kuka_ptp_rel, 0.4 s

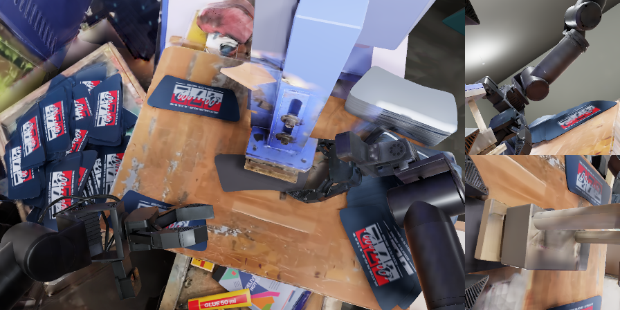R joints -31 -19 30 -57 8 -12 78, 428 -43 9, -14 78 -61, 98 18 1, 86. L joints 23 40 -6 -111 -108 -33 51, 271 73 155, 31 -95 10, 48 6 -87, 103. Camera 171 25 841, 31 7 -95, 23 -97 0

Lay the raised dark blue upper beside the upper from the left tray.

R: PTP_REL {A1 0.63, A2 -1.68, A3 0.57, A4 -4.57, A5 -1.58, A6 3.19, A7 0.24}
R: GRIP(82.3)
L: PTP_REL {A1 -3.51, A2 -0.84, A3 -3.47, A4 1.12, A5 -4.16, A6 3.11, A7 3.76}
